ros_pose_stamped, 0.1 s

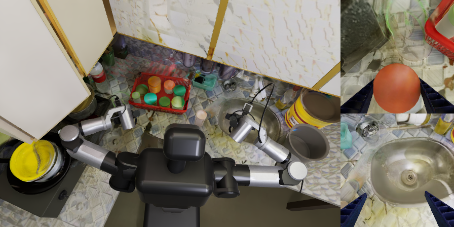R 358 -373 207, 63 -27 -73, -39 -92 0, 103. L 370 323 116, 45 26 -85, 51 -86 0, 75. Camera -193 20 1269, 47 1 -88, 5 -100 1
right_pose: {position: {x: 0.3575, y: -0.3729, z: 0.2073}, orientation: {x: 0.912, y: -0.184, z: 0.359, w: 0.074}}
right_gripper: {position: 0.1029}
left_pose: {position: {x: 0.3703, y: 0.3225, z: 0.1159}, orientation: {x: -0.929, y: -0.252, z: -0.261, w: 0.071}}
left_gripper: {position: 0.0754}

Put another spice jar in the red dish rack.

right_pose: {position: {x: 0.3577, y: -0.3729, z: 0.2073}, orientation: {x: 0.912, y: -0.184, z: 0.359, w: 0.074}}
left_pose: {position: {x: 0.3723, y: 0.3217, z: 0.1321}, orientation: {x: -0.928, y: -0.252, z: -0.264, w: 0.070}}
left_gripper: {position: 0.0345}
